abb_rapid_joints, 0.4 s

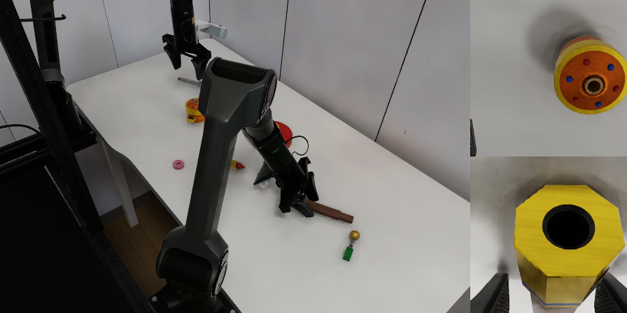R joints 29 123 -59 -56 48 -43, 349 -257 16, 28 -53 -80, 89 46 1, 43. L joints -15 105 -78 0 68 -26, 342 227 149, 0 -1 -100, 21 -98 1, 83. Camera -134 -582 702, 45 57 -69, 78 -62 0
T_ROB_R: MoveAbsJ [29.4,122.9,-58.6,-55.7,47.8,-43.5], vmax, fine, tool0;
T_ROB_R: g_MoveTo 42.6;
T_ROB_L: MoveAbsJ [-14.6,104.9,-77.5,-0.3,67.5,-26.3], vmax, fine, tool0;
T_ROB_L: g_MoveTo 83.2;

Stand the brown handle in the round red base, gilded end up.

T_ROB_R: MoveAbsJ [29.4,122.9,-58.6,-55.7,47.7,-43.5], vmax, fine, tool0;
T_ROB_R: g_MoveTo 13.9;
T_ROB_L: g_MoveTo 84.0;
